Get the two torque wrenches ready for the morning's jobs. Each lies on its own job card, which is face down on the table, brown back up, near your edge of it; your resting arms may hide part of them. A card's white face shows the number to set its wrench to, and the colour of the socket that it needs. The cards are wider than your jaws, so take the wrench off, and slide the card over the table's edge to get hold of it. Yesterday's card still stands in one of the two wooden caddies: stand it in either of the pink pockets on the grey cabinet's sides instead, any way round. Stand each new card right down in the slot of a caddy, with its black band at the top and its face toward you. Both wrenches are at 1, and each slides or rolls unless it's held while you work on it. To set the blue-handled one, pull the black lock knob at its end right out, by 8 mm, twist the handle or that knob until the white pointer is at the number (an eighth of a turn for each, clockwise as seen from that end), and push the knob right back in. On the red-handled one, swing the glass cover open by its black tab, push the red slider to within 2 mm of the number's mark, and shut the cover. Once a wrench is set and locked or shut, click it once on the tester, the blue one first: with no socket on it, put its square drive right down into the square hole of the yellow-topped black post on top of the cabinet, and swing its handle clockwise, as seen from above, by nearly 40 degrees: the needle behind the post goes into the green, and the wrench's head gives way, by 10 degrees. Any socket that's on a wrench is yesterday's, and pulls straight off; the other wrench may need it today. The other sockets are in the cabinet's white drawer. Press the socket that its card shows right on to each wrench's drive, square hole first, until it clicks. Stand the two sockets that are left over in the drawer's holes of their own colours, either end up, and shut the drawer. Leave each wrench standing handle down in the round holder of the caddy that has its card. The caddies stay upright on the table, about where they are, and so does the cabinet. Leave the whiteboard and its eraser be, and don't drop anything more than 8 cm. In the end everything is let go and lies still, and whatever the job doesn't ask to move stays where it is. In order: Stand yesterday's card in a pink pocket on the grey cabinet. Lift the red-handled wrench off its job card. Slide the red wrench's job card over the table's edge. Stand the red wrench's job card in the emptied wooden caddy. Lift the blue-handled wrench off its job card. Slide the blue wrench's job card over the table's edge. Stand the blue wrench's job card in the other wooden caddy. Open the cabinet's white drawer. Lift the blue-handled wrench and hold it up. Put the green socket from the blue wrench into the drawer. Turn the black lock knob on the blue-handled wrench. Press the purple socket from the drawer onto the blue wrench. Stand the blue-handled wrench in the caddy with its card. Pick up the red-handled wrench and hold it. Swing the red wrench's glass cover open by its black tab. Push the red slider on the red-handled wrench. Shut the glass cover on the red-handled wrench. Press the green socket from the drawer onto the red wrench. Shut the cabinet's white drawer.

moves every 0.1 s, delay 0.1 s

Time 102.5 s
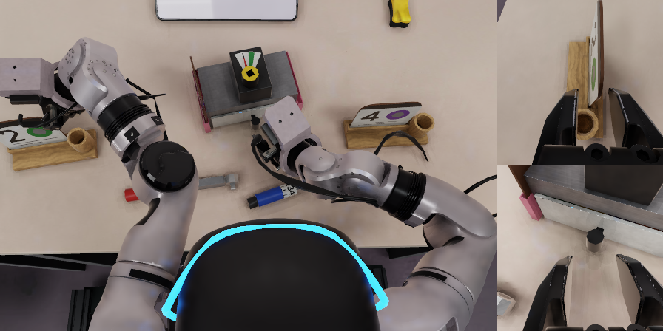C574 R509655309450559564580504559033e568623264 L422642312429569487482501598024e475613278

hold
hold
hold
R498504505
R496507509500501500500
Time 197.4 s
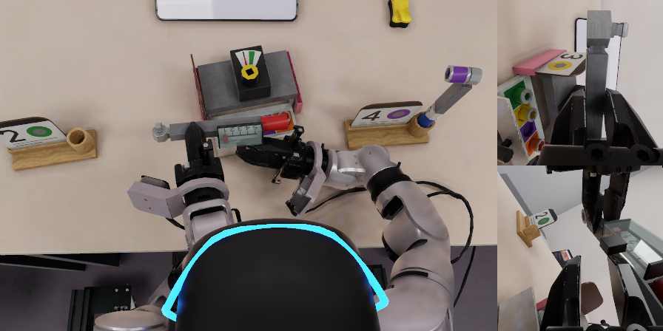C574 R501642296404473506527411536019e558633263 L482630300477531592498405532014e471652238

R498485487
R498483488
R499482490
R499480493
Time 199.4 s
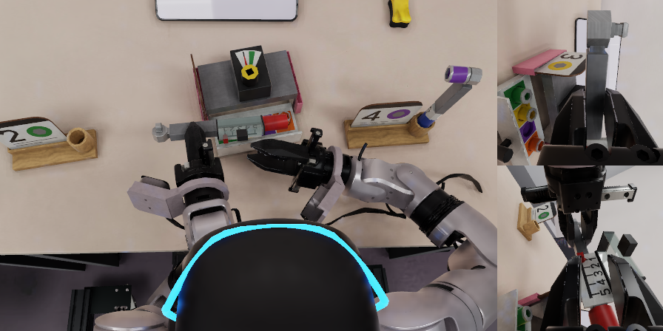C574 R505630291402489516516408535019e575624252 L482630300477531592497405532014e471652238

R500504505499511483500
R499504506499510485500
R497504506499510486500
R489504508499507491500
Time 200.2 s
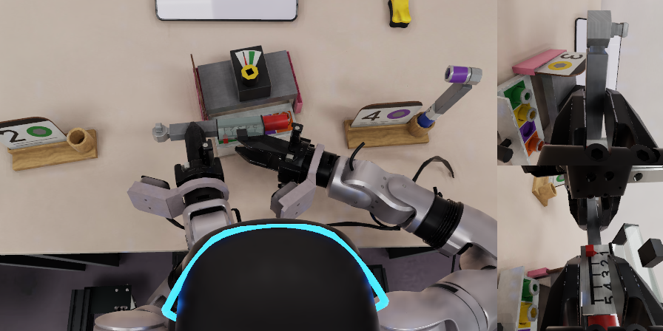C574 R500631294406514532498407537019e577621253 L482630300477531592497405532014e471652238

hold
hold
R495502502504500499500
R490503504506500499500
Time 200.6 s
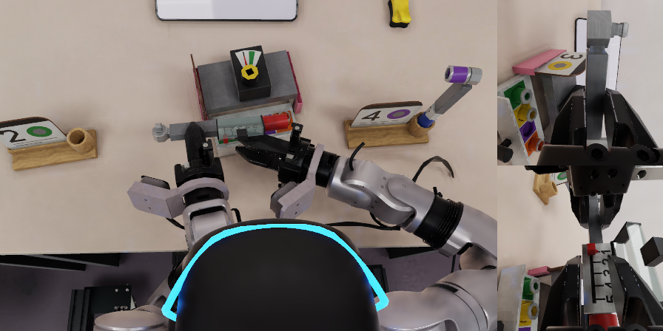C574 R500631294406514532498407536019e576622253 L482630300477531592497405532014e471652238

R487504506507500499500
R488504508507501499500
R493503506505501499500
R498502504
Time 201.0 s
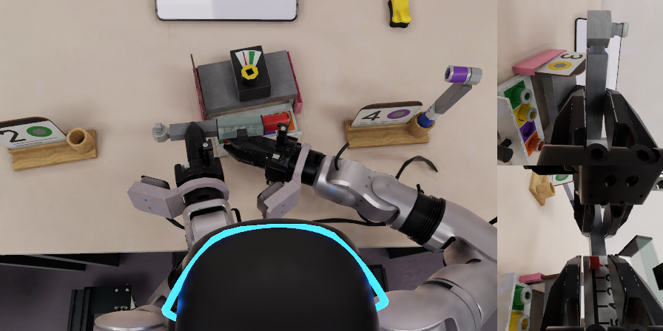C574 R496632295406513532497404529019e573624255 L482630300477531592497405532014e471652238

R500501502
hold
hold
hold
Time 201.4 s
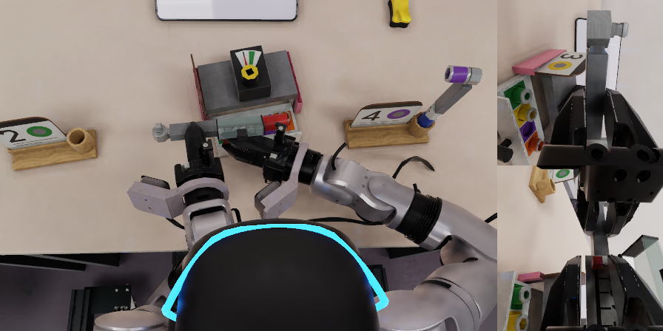C574 R495633296406513533497404528019e573625256 L482630300477531592497405532014e471652238

R500500500500500500482
R500500500500500500482
R500501500500500500493
R500501500500500500494
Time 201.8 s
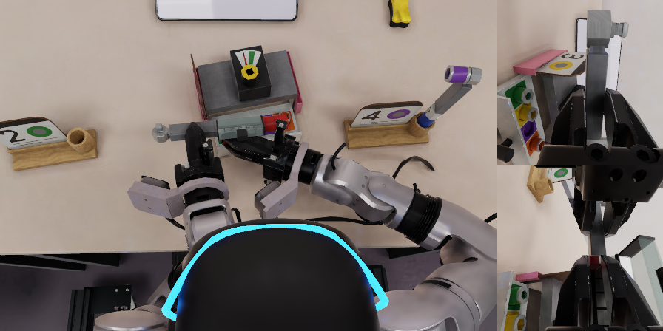C574 R495632296406512533497404527008e573625256 L482630300477532592498405532014e471652238

R500501500500500500494
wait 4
R504501500
R507501500
R509500500
R510501501
R507501501
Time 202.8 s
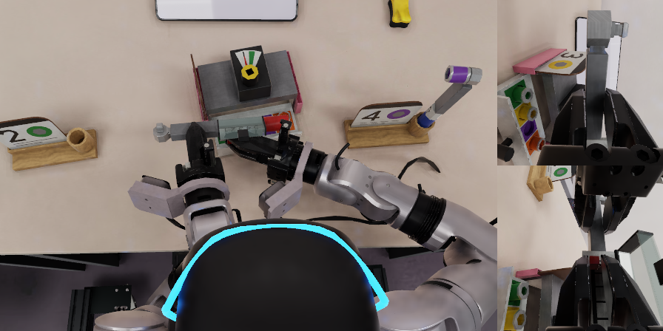C574 R497633296406512533498404527008e574624255 L483630300477531592498405532014e471652238

R504501501
R502501500
R502500500
R502500500
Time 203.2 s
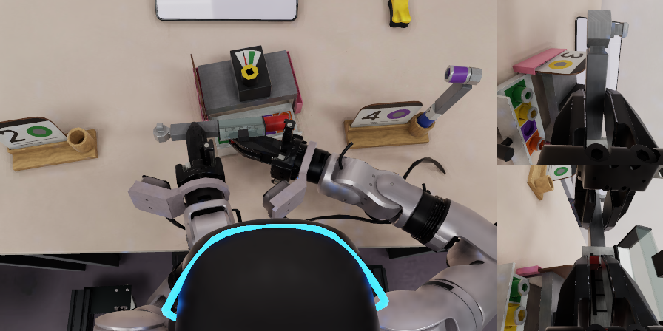C574 R498633296406511533498404526008e574624254 L483630300477531592498405532014e471652238

R502501500
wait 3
R501500501
R502500501
hold
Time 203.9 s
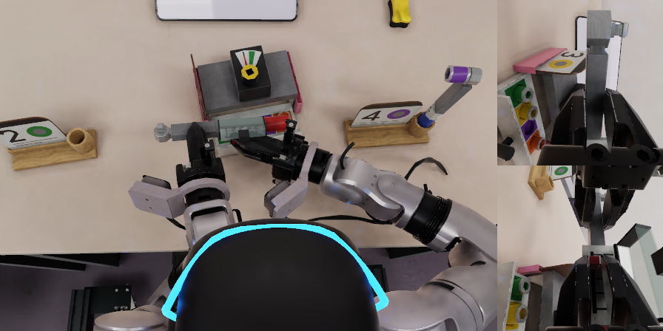C574 R499633296406512533497404527008e575623254 L483630300477531592498405532014e471652238

hold
hold
hold
hold
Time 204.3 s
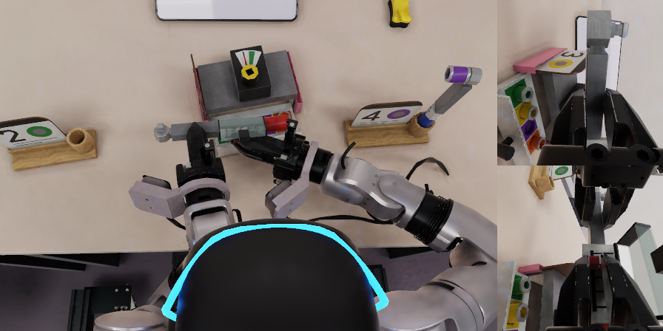C574 R499633296406512533497404527008e575623254 L483630300477531592498405532014e471652238

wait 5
R501500500
R502500500
hold
hold
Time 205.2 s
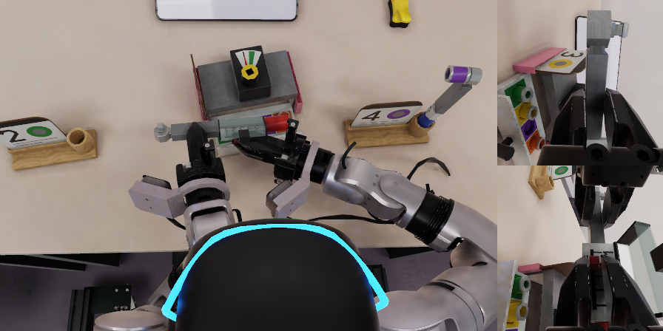C574 R499633296406512533497404527008e575623254 L483630300477531592498405532014e471652238

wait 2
R498500500
R497500500
R497500500
R497500499
R498500499
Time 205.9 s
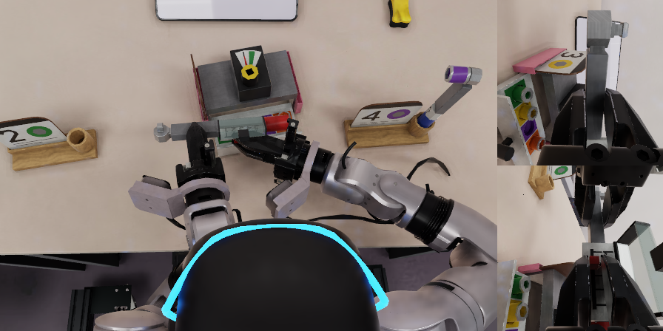C574 R499633296406512533498404527008e575623254 L483630300477531592498405532014e471652238

R498500499
R498500499
hold
hold
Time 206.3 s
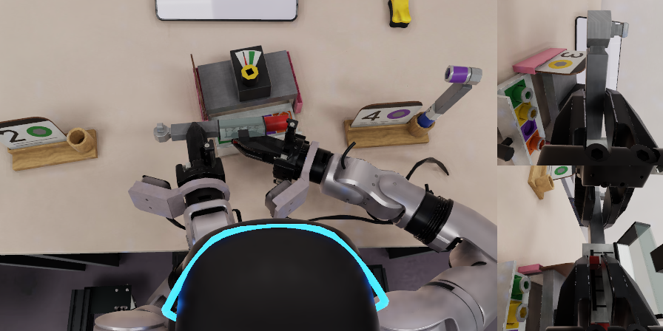C574 R499633296406512533498404527008e575623254 L483630300477531592498405532014e471652238

hold
hold
R499500500500500500514
R499500500500500499512
R500499499500500500508
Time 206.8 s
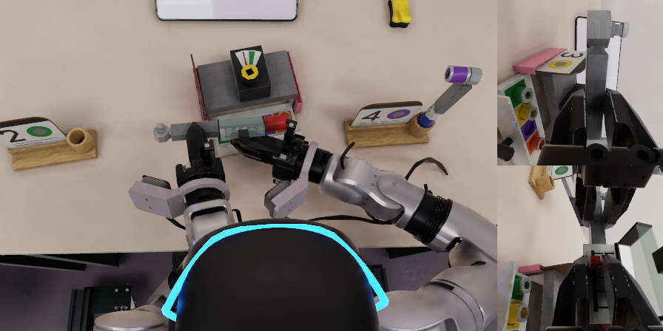C574 R499633296407513533497404528014e575623254 L483630300477531592498405532014e471652238

R500496500
R500497500
R500497501
R500498500
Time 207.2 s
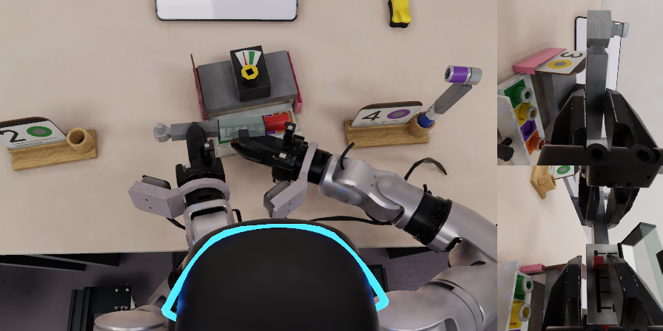C574 R499633296407513534497404528018e575623254 L483630300477531592498405532014e471652238

hold
R506496492
R511494485
R517487483498500500500
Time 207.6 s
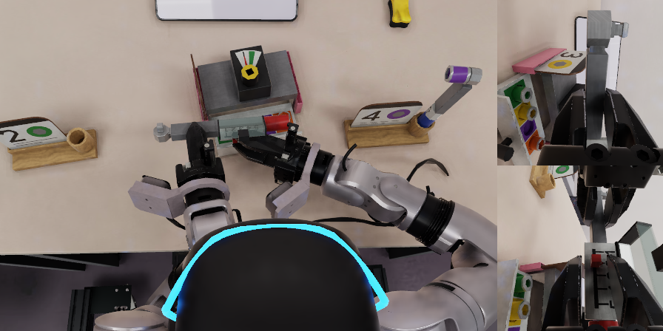C574 R500633295407513534496404527018e576622253 L483630300477531592498405532014e471652238

R518481486496500501500
R520476489494500502500
R519474491493500502500
R512471498495499502500
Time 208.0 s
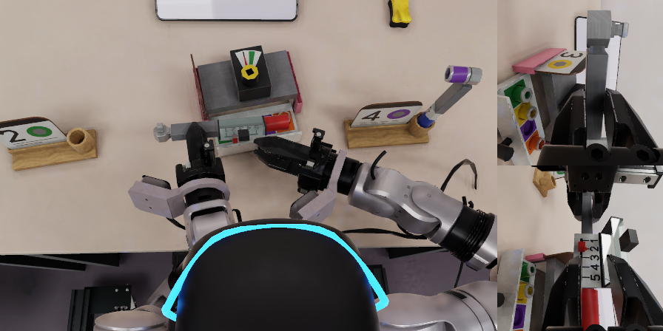C574 R508627291408516535495405531018e581614247 L483630300477531592498405532014e471652238

R504469504497499503500
R499470510498499502500
R499472514
R500483511
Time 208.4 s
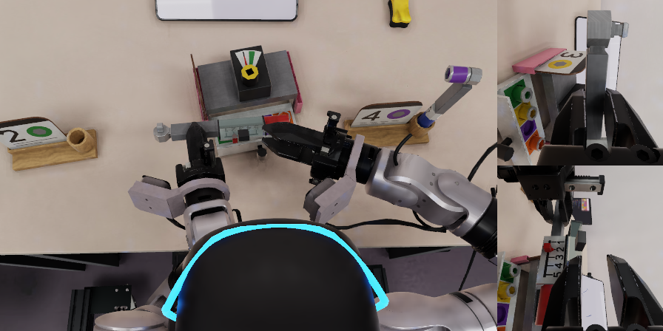C574 R509616292407515533496406533018e583607247 L483630300477531592498405532014e471652238

R502494507497502501500
R503501504497502501500
R502501503
R502501503
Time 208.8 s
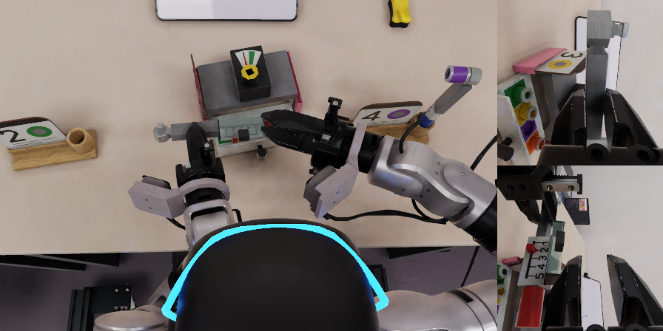C574 R509613294407515533497406534018e582606248 L483630300477531592498405532014e471652238

R502501503
R502500502
hold
hold
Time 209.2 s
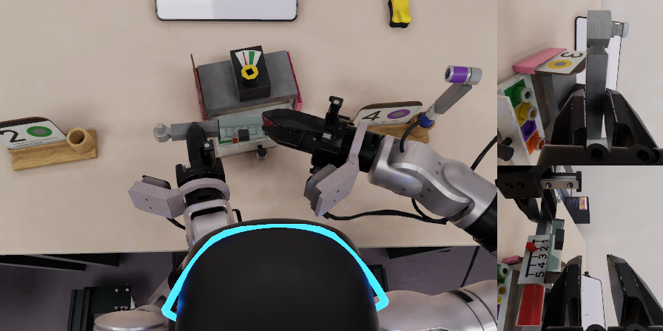C574 R509613294407515534497406535018e582606248 L483630300477531592498405532014e471652238

hold
hold
R493502501
R486504503
R482506505
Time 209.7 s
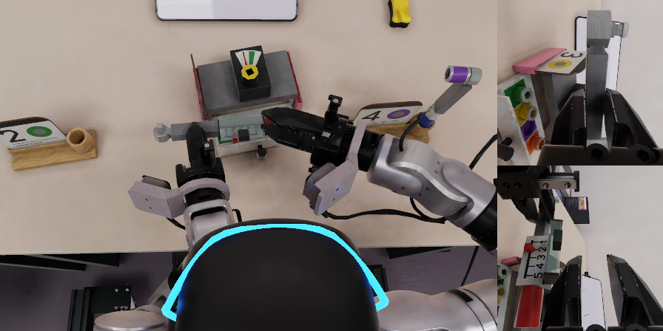C574 R508613295407514534498407535018e582607249 L483630300477531592498405532014e471652238

R481508504
R488506502
R495504500
R499507495
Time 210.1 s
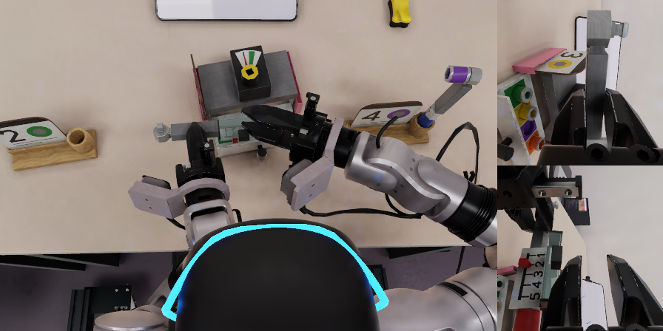C574 R503614296407515534499407536018e579611254 L483630300477531592498405532014e471652238

R499510491
R499512488
R499512487
R499514488
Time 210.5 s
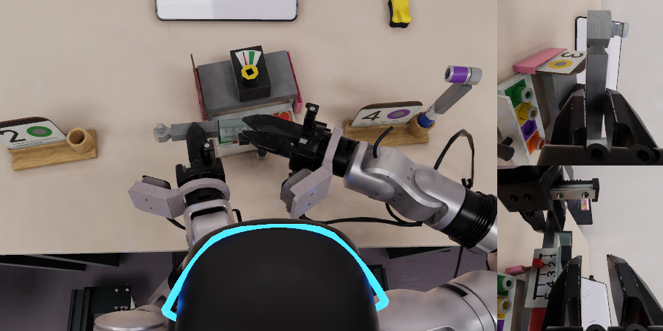C574 R503617294407515534498407537018e580612252 L483630300477531592498405532014e471652238

R499515488
R499516491
R498516492
R497516495
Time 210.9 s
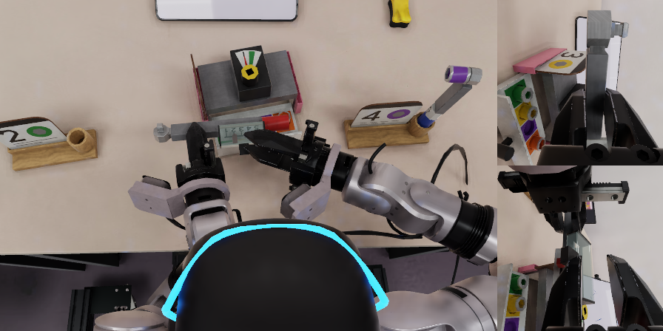C574 R504622291407515535498407536018e580613250 L483630300477531592498405532014e471652238

R498518497
R498518500
R498518502
R498517505
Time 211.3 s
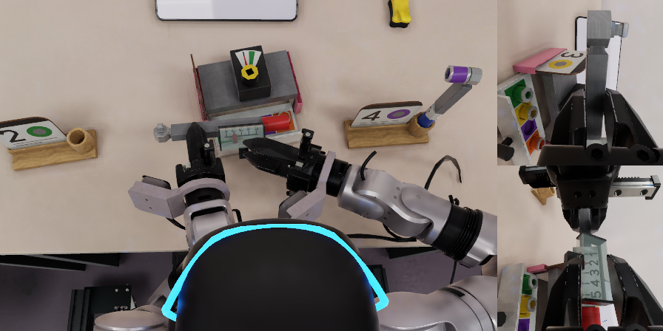C574 R503628291407515534498407536018e580616250 L483630300477531592498405532014e471652238

R498516507
R498511504
R498505501
R498501499
